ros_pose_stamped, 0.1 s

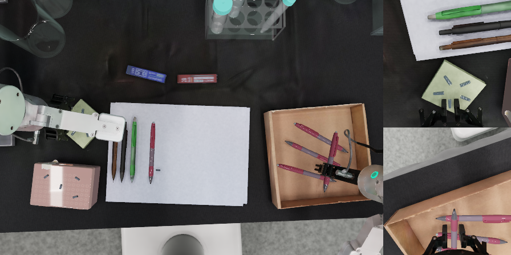R 370 -327 26, 0 -1 -100, 33 94 -1, 19. L 520 216 20, 0 0 -100, -98 22 0, 12. Camera 463 -31 594, 4 -2 -100, -7 -100 2
right_pose: {position: {x: 0.3696, y: -0.3271, z: 0.0260}, orientation: {x: 0.169, y: 0.986, z: -0.003, w: 0.001}}
right_gripper: {position: 0.0193}
left_pose: {position: {x: 0.5205, y: 0.2155, z: 0.0200}, orientation: {x: -0.624, y: 0.781, z: -0.001, w: 0.002}}
left_gripper: {position: 0.0125}

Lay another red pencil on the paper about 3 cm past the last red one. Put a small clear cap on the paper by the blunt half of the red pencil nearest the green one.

right_pose: {position: {x: 0.3697, y: -0.3256, z: 0.0241}, orientation: {x: 0.169, y: 0.986, z: -0.002, w: 0.000}}
right_gripper: {position: 0.0199}
left_pose: {position: {x: 0.5202, y: 0.2142, z: 0.0191}, orientation: {x: -0.623, y: 0.782, z: -0.001, w: 0.002}}
left_gripper: {position: 0.0129}
